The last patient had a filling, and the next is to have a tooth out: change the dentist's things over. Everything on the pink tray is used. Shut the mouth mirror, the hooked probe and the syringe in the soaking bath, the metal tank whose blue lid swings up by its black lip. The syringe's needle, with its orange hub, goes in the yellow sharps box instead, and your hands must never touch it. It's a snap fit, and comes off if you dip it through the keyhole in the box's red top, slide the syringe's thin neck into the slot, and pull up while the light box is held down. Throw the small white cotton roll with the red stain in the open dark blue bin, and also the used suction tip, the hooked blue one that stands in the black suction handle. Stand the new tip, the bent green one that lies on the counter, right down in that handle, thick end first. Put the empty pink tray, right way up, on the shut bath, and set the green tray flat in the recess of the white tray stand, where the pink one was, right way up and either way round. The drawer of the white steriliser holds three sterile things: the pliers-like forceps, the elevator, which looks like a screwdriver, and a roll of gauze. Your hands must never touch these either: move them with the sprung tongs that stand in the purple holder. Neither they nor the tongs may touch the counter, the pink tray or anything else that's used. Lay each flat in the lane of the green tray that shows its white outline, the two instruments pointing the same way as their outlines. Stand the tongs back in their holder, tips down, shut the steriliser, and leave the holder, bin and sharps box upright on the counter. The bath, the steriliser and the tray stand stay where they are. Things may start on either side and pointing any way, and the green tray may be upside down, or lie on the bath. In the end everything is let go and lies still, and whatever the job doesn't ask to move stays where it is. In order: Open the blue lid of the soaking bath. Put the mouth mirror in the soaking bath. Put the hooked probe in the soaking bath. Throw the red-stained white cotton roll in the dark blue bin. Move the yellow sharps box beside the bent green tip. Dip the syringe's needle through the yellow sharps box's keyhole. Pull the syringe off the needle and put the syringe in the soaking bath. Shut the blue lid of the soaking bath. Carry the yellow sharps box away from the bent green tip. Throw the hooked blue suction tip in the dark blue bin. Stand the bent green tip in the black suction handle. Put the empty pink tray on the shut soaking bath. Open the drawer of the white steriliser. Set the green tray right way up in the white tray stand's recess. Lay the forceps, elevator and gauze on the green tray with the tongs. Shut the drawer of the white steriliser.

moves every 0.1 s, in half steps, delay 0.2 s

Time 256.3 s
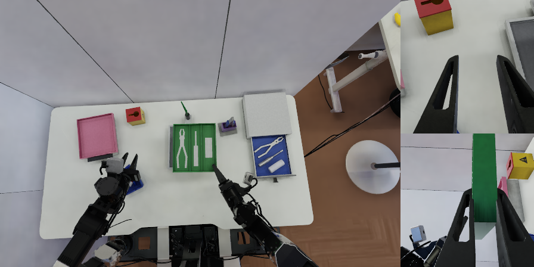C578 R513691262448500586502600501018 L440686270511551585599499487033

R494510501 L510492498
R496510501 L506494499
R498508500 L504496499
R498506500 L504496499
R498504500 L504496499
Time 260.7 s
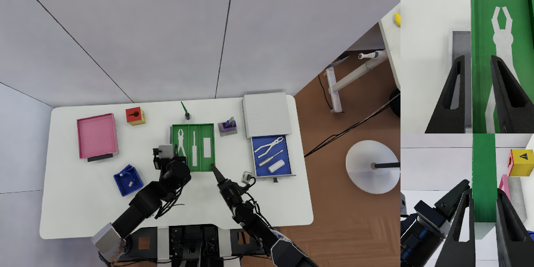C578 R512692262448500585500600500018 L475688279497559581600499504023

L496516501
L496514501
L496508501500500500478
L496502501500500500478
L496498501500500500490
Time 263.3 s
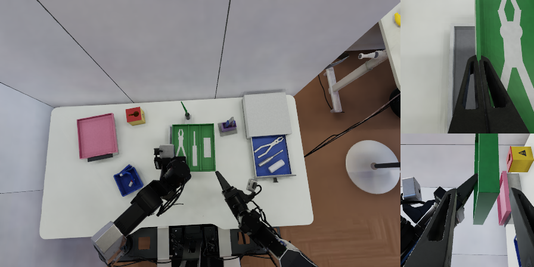C578 R519692253447502585504600501045 L475692280498559581600500503003

R520496537507500466506 L474570515
R522498549509502464506 L474576515
R523504555507504464505 L474572513
R523508555505504462500 L474568515
R521512555507504462500 L474566515
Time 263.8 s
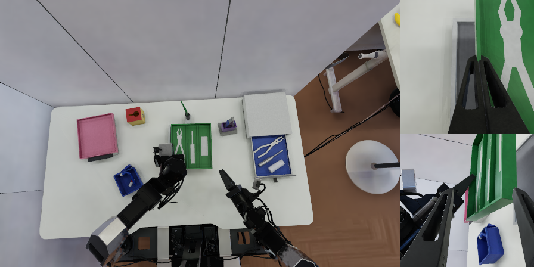C578 R522692259447511584532595508051 L471705283498559581600500503003

R521516555507504462500 L476566513500500502498
R519522555504502460505 L483564507
R519524555502502461505 L489562504
R519524553502504461500 L494558501
R517526554502502461500 L496552501
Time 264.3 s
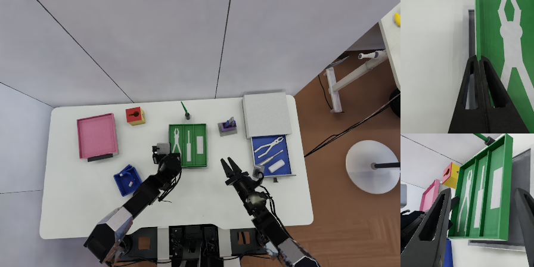C578 R526694271453521586561577515056 L467719286498558581600500503003

R515528554504502460500 L496534499
R519530555504504460500 L498516500
R517536554502502461500 L498504502
R517536554502502461500
R517538554502502461500
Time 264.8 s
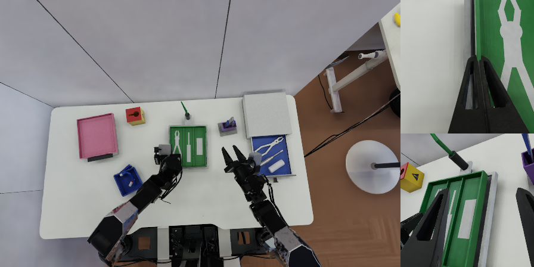C578 R529697282462529588584551520056 L467725285497559581600501503003

R516540552502502461500
R516540548501502463500
R514538542500502467500
R511532535499502476500
R506524521497502486500
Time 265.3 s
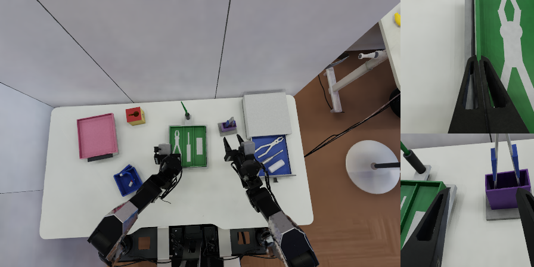C578 R532703293473534590596520521056 L467725286497559581600501503003

R505522517498502488500
R505518517499500486500
R505518517501500485500
R507518517500502488500
R505518517500502488500
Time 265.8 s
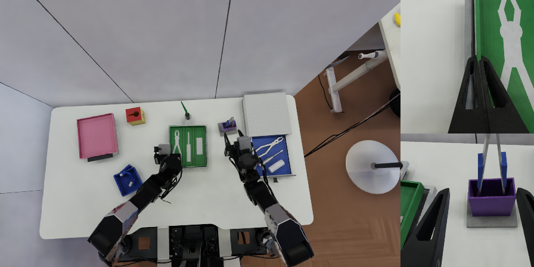C578 R534705297477536590597508521056 L467725286497559581600501503003

R505516517500500488500
R505516513500500492500
R504514509
R503512505
R502510502
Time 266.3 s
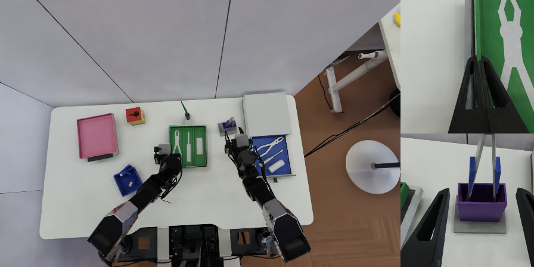C578 R534707300480536591598501521056 L467725286497559581600501503003

R502508502
R502506502
R502506502
R502506502
R500504502
hold
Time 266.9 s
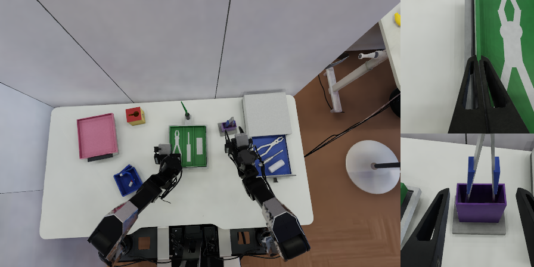C578 R534708300480536591598501521056 L467725286497559581600501503003

hold
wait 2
L500506500
L500512500500500498498
L498518498
L497522496
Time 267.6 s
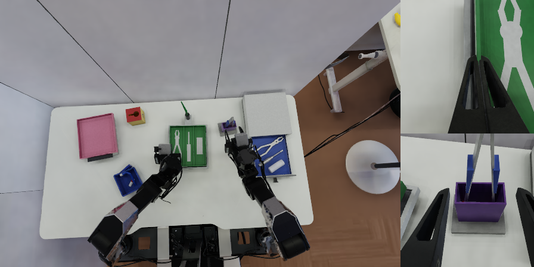C578 R535708300480537591598501521056 L467725286498558582600499503003

L497518496
L497518496
L500516498500500498498
L500514498
L497510496498500498520
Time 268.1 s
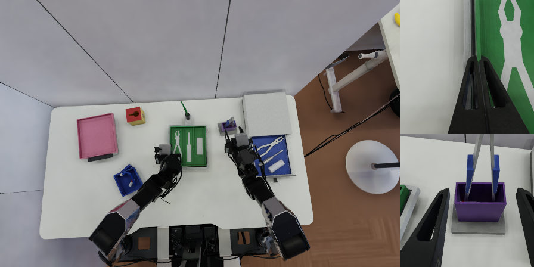C578 R535708300480537591598501521056 L467729286499558581600499503003

L497506496498500500520
L495506497498498500515
L497510496
L497510495
L497508496
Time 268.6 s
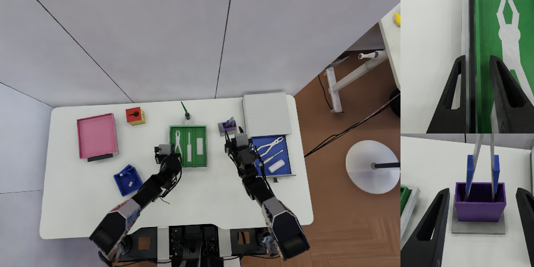C578 R535708300480537591598501521056 L467729286499558582600497503022

L498504498
L500504498
L500504498
hold
hold
hold
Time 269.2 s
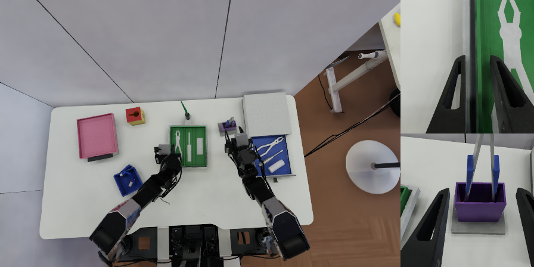C578 R534708300480536591598501521055 L467729286499558581600498503022

hold
R497516515500500500495 L495474497502504500500
R494530530500498500495 L493448495502508500500
R493540538498498498495 L482436489509518494512
R495540538 L473438487516524491512
R496528533 L459452478516526491515
R496518531 L458460474515528491509
R498510519498500500476 L454462474515528491511
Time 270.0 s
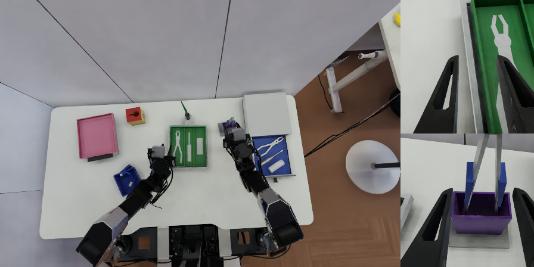C578 R533713307480537591598500521050 L464718283515551584599494486037

R500508508498500500476 L455458476516528489507
R502488502498500500486 L455458476516528489514
R502468500 L455460476516528491511
R502440500 L457460478517526493510
R502416500 L457462480517524493505
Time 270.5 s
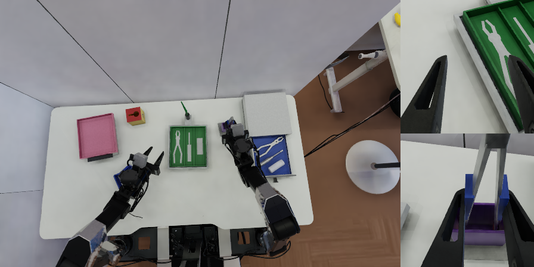C578 R532714310481539590598500521029 L455708277543538582590489458056

R502418500507500503507 L469472488511516494500
R502414498507498503500 L467474488511516494506
R502416498 L470470482513524493505
R502424500507500503500 L469474488511516494500
R502448500507500503500 L467468486513518493505
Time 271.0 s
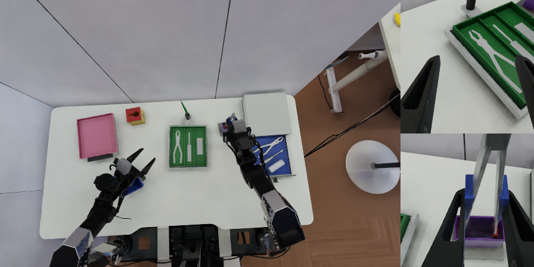C578 R532700310480541589598500522029 L448701272562526574578489438065

R502478498 L466464480515526493505
R502492498 L455460480517526493500
R502492498 L455458480518526490500
R502492498 L458458484516524491500
R502492498 L463466487515520493500
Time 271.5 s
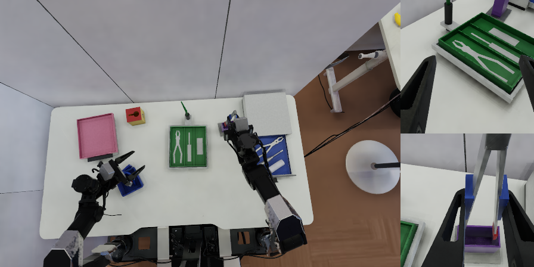C578 R532695310480538590598500522029 L441693266579513560561492421070

R502494498 L470472492511516496500
R502496500 L481486498506508499500
L485486497506508499500
L486486493505510497500
L485486497507508496500
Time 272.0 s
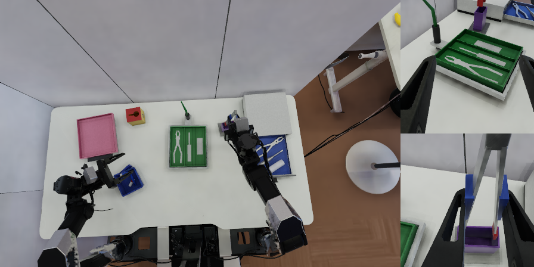C578 R533694310480538590598500522029 L436687263587505549549496413070

L487488496505508497500
L489490496506508499500
L487490496506508499500
L487488496506508499500
L491492498504504499500
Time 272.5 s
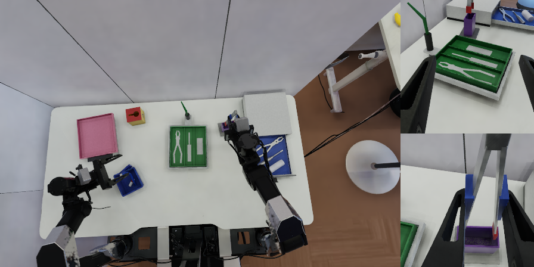C578 R533694310480538590598500522029 L433684261591501542542499409070

L496496501
hold
hold
hold
R522504479500516500500
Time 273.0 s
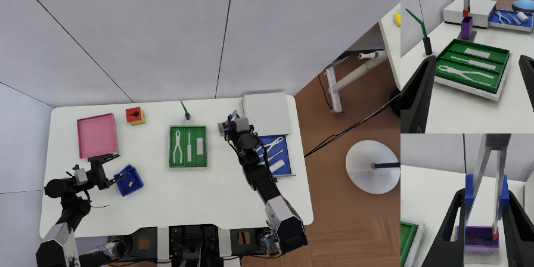C578 R533694310480538590598500522029 L432683261591500541541500409070

R545508460500530502500
R533504461500522502500
R531496459502520502500
R544498455502530502500
R531498463502520500500
R530498466502520500500
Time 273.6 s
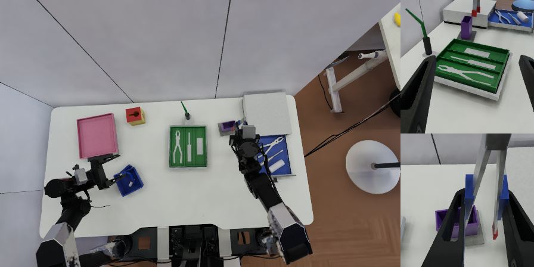C578 R544696302503538592600501497029 L432683261591500541541500409070

R546502462502532500500
R555506458500536500500
R553506461500536500500
R555506469500536500500
R554508475500536500500
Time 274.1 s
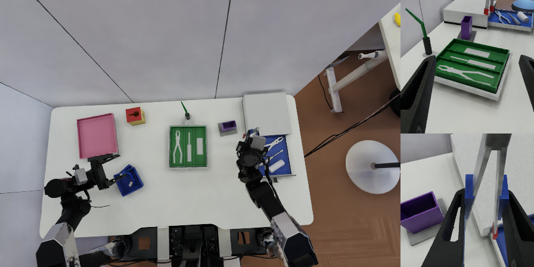C578 R558698293530538588594501467029 L432683261591500541541500409070

R556510483498538500500
R558512486498538500500
R560512496500538498500
R561518500498538498500
R556520505496536499500
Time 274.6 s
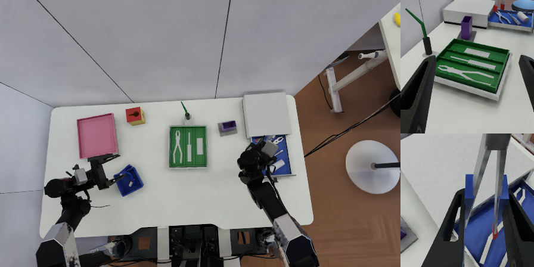C578 R570699288553538576581502441029 L432683261591500541541500409070

R549518509495532497500
R539516511495526497500
R522514508496514499500
R518512507498512498500
R520510506500514498500
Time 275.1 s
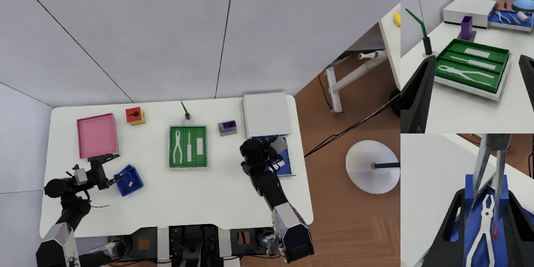C578 R580701289569539561566501425029 L432683261591500541541500409070

R520508506498514498500
R518510507498512498500
R518510507498510498500
R518510507498510498500
R517508505498512498500
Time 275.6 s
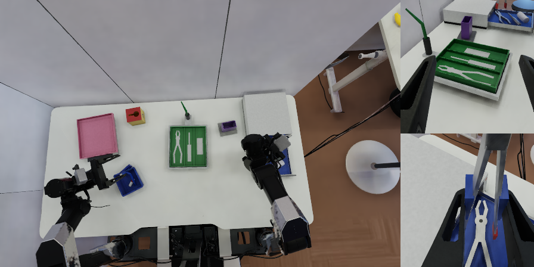C578 R585702289575539553558501418029 L432683261591500541541500409070

R511508504500508498500
R505508503
R500506502
R500504502
R500504502
